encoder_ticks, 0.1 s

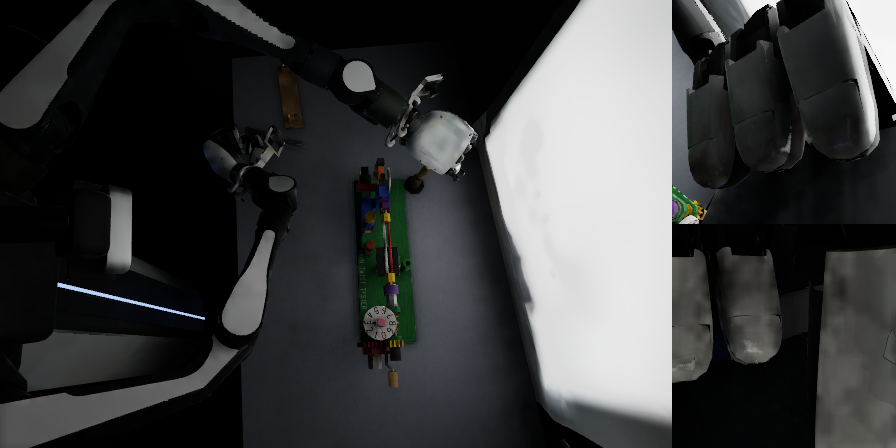R joints -27 -140 112 -109 58 -69, 209 348 50, 23 60 -77, 93 -37 0, 7, tips 34 88 66, 35 55 71, 22 72 5, 35 72 -11, 51 70 -24. L joints 15 -67 83 97 -7 3, 600 208 179, 6 -7 -100, 71 -70 9, 61, tips 33 -115 75, 36 -28 77, 19 -71 12, 34 -70 -2, 41 -78 -26. Camera 358 -130 866, 3 29 -96, 99 -11 0
1737,457,3318,811,2702,1266,7,34,88,66,35,55,71,22,72,5,35,72,-11,51,70,-24,2214,1290,2993,3153,1966,2088,61,33,-115,75,36,-28,77,19,-71,12,34,-70,-2,41,-78,-26

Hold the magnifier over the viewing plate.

1764,507,3216,800,2617,1322,0,34,88,66,35,55,71,22,72,5,35,72,-11,50,70,-24,2167,1312,2946,2983,2106,2224,94,30,-125,76,35,-19,78,19,-71,12,34,-70,-2,41,-78,-26
